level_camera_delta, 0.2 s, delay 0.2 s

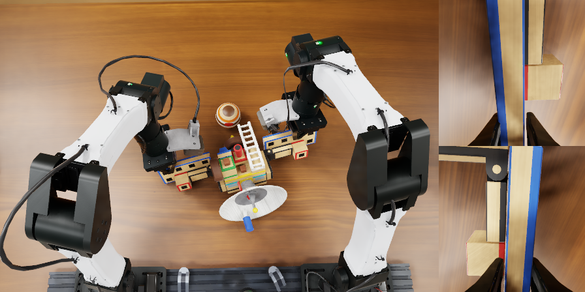R 176 817 298, -5 96 -26, -26 24 93, 22. L -119 837 222, 20 94 -27, 18 -30 -94, 20. Camera 903, 0 95 31, 100 0 0

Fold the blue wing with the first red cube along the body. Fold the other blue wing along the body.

R494513495493496503511 L498494501502505499513
